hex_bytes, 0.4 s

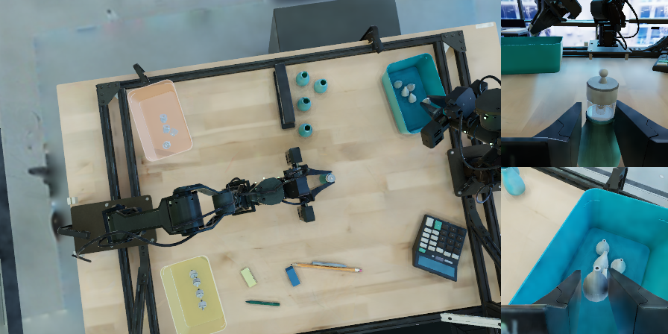R 442 916 218, -49 67 55, 75 0 66, 19. L 195 951 30, 97 11 21, 21 2 -98, 22. Camera 1009, 0 100 6, 100 0 0

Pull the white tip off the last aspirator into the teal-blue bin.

7807F78DE7FC51A7EEEDC800800800800800800EA6
